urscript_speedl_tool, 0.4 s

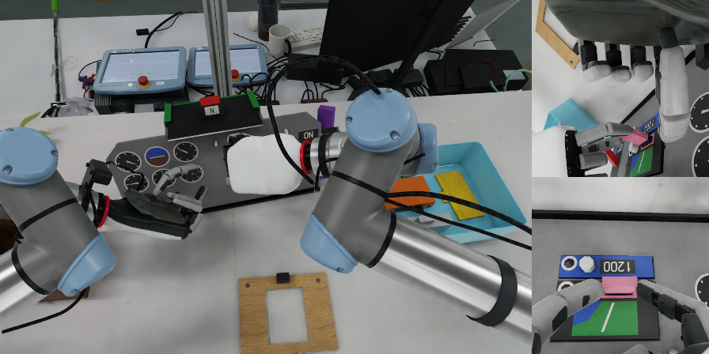R -29 649 415, -15 86 48, -97 -2 -26, 33, tips -7 80 236, -4 135 227, -24 81 150, -42 83 144, -64 89 139. L -146 650 397, 61 14 78, 29 88 -38, 39, tips 5 83 233, 1 144 224, 19 91 151, 38 92 152, 53 88 141. Camera 794, 0 85 53, 100 -1 0

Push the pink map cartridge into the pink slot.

speedl(in_tool([-0.004, -0.001, 0.007, 0.00, 0.00, 0.00]), a=5) # right
rq_move(255) # right
set_thumb([0.000, 0.000, 0.000]) # right
set_index([0.000, 0.000, 0.000]) # right
set_middle([0.000, 0.000, 0.000]) # right
set_ring([0.000, 0.000, 0.000]) # right
set_little([0.000, 0.000, 0.000]) # right
speedl(in_tool([0.000, 0.000, 0.000, 0.00, 0.00, 0.00]), a=5) # left
rq_move(133) # left
set_thumb([0.000, 0.000, 0.000]) # left
set_index([0.000, 0.000, 0.000]) # left
set_middle([0.000, 0.000, 0.000]) # left
set_ring([0.000, 0.000, 0.000]) # left
set_little([0.000, 0.000, 0.000]) # left
